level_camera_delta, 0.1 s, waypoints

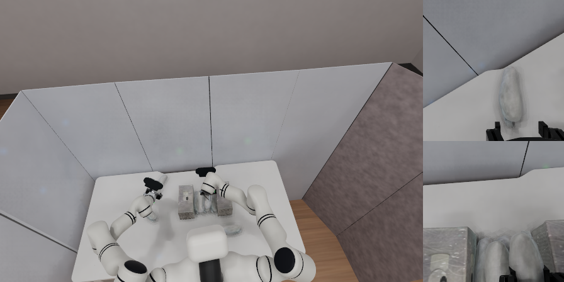R -45 1176 571, -3 95 32, 100 1 8, 38. L -358 1201 594, -12 79 61, 89 36 -28, 62. Camera 1291, -2 78 63, 100 2 0

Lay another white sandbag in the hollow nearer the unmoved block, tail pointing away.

R501528496499500500462 L500500500500500500501
